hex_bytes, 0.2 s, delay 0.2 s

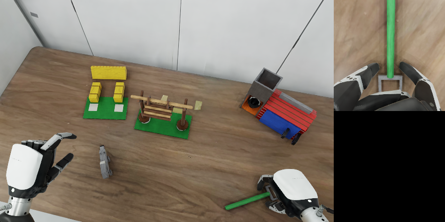R 288 753 121, -15 99 -6, -30 1 95, 33, tips -9 127 179, -6 182 173, -12 129 110, -34 125 105, -51 127 109. L -248 599 217, 61 60 52, 25 -76 60, 46, tips 55 122 171, 51 190 164, 41 132 105, 62 129 97, 78 128 96. Camera 764, 0 88 48, 100 0 0

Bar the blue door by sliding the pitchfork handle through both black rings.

7F0802822800800800D8F80B8307F18097D47F380080080080080080080080080080080080080080080083A800800800800800800800800800800800800800800800
